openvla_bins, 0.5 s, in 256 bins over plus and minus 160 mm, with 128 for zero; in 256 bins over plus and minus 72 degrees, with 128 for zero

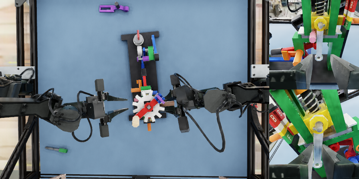R 77 57 582, -94 20 27, -8 -91 41, 12. L -36 52 588, 97 -10 23, 10 99 2, 27. Camera 697, -3 2 -100

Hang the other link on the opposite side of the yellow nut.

128 125 129 140 127 128 0 128 128 128 128 128 128 87
